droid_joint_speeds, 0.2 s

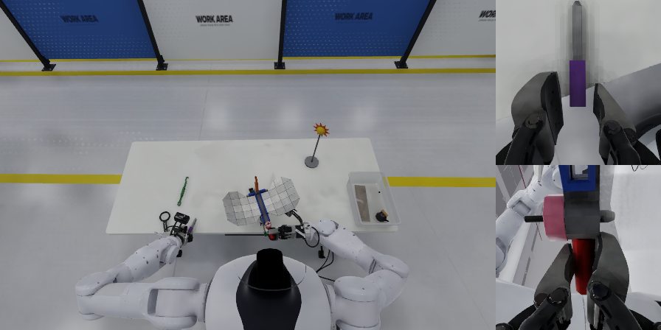R joints -49 -44 20 -82 52 -27 54, 320 -33 154, -4 100 0, 0 0 -100, 19. L joints 70 -13 -31 -102 22 11 -6, 372 365 18, 63 -20 -75, -30 -95 0, 27. Camera -94 26 1335, 55 3 -84, 2 -100 -3

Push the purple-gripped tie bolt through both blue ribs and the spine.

[-0.01, -0.01, -0.01, 0.03, 0.01, -0.03, 0.02, 1.00, 0.00, 0.00, 0.00, 0.00, 0.00, 0.01, 0.00, 0.80]
